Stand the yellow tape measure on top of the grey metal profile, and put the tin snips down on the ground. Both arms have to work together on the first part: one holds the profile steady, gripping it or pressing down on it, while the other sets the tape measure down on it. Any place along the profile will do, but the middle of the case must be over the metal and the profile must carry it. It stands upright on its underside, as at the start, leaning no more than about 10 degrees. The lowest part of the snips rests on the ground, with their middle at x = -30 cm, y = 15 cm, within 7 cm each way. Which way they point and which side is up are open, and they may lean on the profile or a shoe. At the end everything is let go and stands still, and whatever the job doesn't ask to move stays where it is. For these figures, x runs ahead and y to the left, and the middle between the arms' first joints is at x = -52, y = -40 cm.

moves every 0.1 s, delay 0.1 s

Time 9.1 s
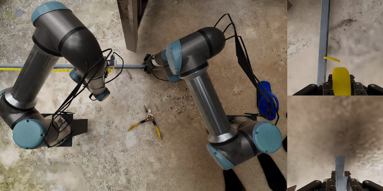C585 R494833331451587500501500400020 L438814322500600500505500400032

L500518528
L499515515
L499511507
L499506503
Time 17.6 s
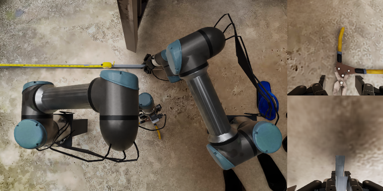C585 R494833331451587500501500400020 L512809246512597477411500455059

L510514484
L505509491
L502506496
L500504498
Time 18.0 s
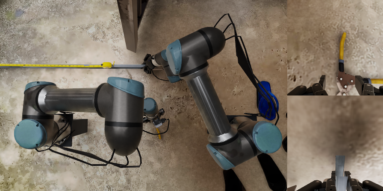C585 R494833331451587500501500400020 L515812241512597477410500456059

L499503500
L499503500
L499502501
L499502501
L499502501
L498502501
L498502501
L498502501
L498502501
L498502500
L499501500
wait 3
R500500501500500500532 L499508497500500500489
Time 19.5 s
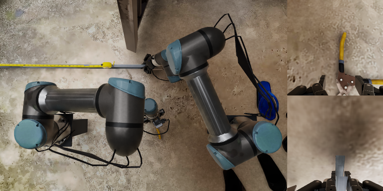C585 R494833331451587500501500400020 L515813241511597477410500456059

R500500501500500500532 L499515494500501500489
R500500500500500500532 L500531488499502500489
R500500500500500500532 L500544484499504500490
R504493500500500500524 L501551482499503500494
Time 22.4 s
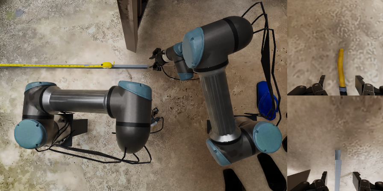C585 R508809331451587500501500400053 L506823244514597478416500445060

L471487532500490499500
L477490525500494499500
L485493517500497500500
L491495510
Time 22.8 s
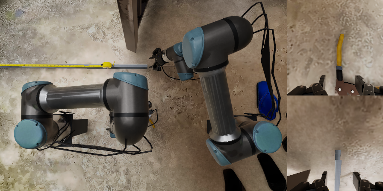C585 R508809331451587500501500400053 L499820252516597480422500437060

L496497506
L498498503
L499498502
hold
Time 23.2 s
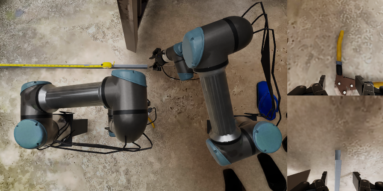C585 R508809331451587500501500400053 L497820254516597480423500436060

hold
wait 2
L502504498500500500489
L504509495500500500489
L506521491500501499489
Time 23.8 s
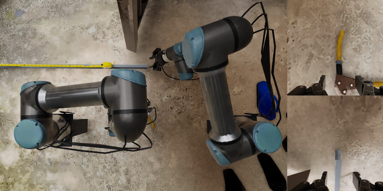C585 R508809331451587500501500400053 L497819254516597480423500436060

L508533488
L509539487500501499494
L508541488
L507538490
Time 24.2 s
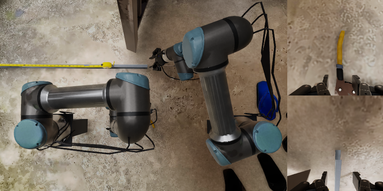C585 R508809331451587500501500400053 L499825252517597480422500437048

L506534492
L504527494
L503522495
L502515496
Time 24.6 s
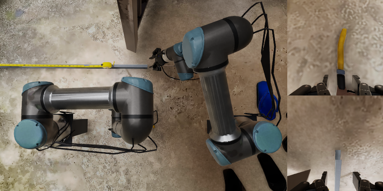C585 R508809331451587500501500400053 L501833250517596480422500437048

L501510498
L500506499
L500503499
L499502499
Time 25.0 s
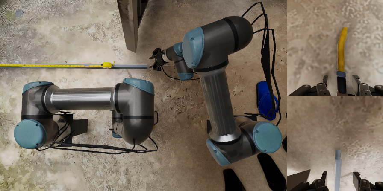C585 R508809331451587500501500400053 L501836249517596480422500437048

hold
hold
hold
L499502500
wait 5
L501500500500500500460
L500500500500500500460
L500500500500500500460
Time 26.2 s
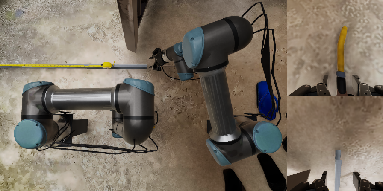C585 R508809331451587500501500400053 L501836249517597480422501437048

hold
L500500500500500500460
L500500500500500500476
L500500500500500500482
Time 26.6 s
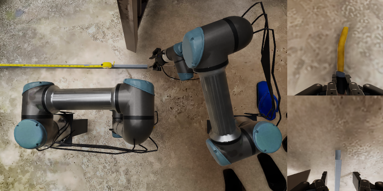C585 R508809331451587500501500400053 L501837249517597480422501437019

L500500500500500500482
L500500500500500500482
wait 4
L500492500
L499485500
L489469506
L479455513
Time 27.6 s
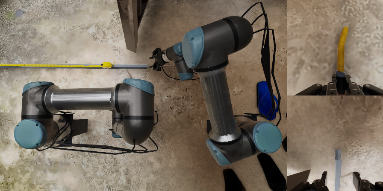C585 R508809331451587500501500400053 L500835249517597480422500437019

L456459527
L437466540
L421478549
L411487554
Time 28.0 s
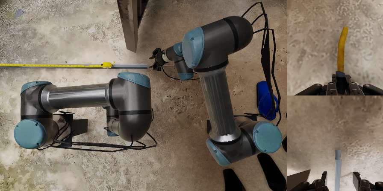C585 R508809331451587500501500400053 L489826256516597480422500437019

L406492557
L402496557
L400498556500500501490
L398499554
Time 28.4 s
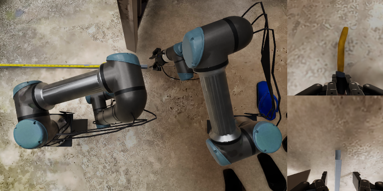C585 R508809331451587500501500400053 L470824268517597480422501437019

L396499550
L394499547
L392500541499499500490
L390500536
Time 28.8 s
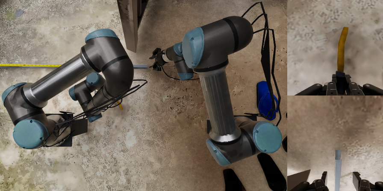C585 R508809331451587500501500400053 L445824281516597480422500437019

L388501527
L386501520
L385501510
L384501502
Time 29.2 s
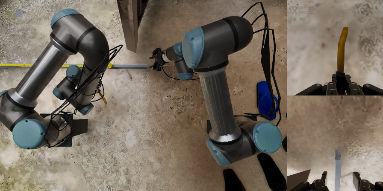C585 R508809331451587500501500400053 L418824289516597480423500437019

L388504496
L393506493
L411514492
L427521493
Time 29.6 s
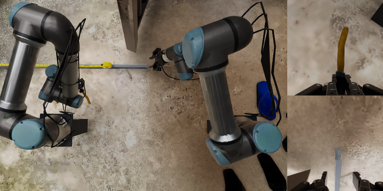C585 R508809331451587500501500400053 L391826289516597480423500437019

L449525495
L465527496
L479524497
L488521498
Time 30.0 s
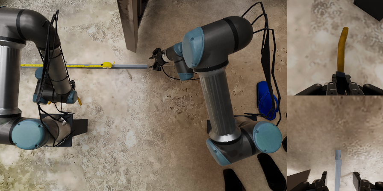C585 R508809331451587500501500400053 L377831288516597480423500437019

L494516499
L497513499
L499508500
L499505500
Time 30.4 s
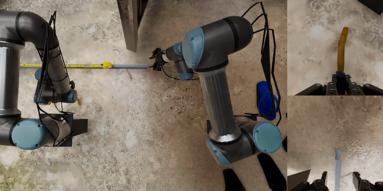C585 R508809331451587500501500400053 L375835287516597480423500437019

L500503500
hold
hold
hold
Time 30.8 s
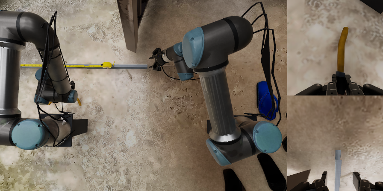C585 R508809331451587500501500400053 L375836287516597480423500437019

hold
L500500500500500500530
L500500500500500500530
L500499500500500500530
L500499500500500500530
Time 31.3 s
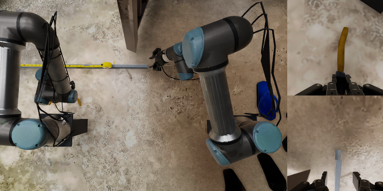C585 R508809331451587500501500400053 L375836287516597480423500437020

L500499500500500500528
L500500500500500500511
L500500500
L500500500
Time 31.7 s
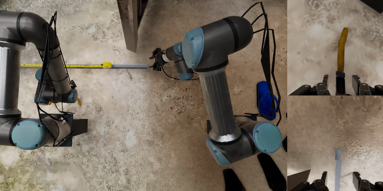C585 R508809331451587500501500400053 L375836287516597480423500437049

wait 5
L498491502
L497483504
L494463508
L491446512
L489435514
L487429515
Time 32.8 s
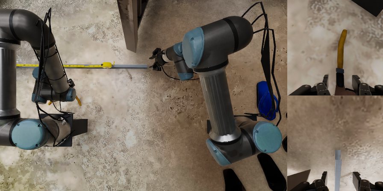C585 R508809331451587500501500400053 L373827289516597480423500437049

L489437512
L490447510
L493464506
L496478504
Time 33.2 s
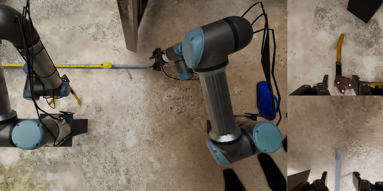C585 R508809331451587500501500400053 L371814292516597480423500437049

L498488502
L499494501
L499497500
hold
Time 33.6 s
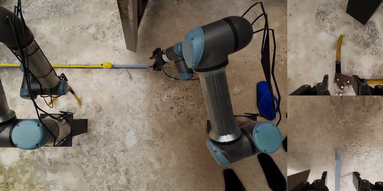C585 R508809331451587500501500400053 L370810293516597480423500437049

hold
hold
hold
hold
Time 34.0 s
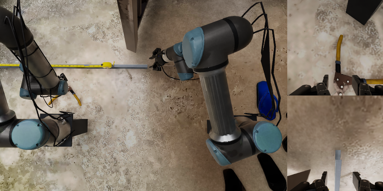C585 R508809331451587500501500400053 L370810293516597480423500437049

hold
hold
hold
hold
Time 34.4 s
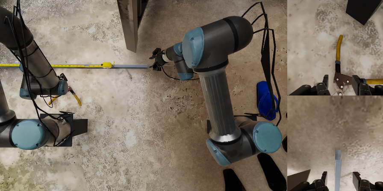C585 R508809331451587500501500400053 L370810293516597480423500437049

hold
hold
hold
hold
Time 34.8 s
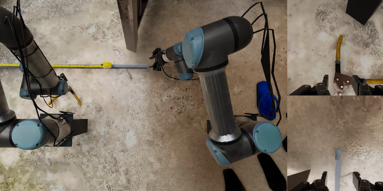C585 R508809331451587500501500400053 L370810293516597480423500437049

done
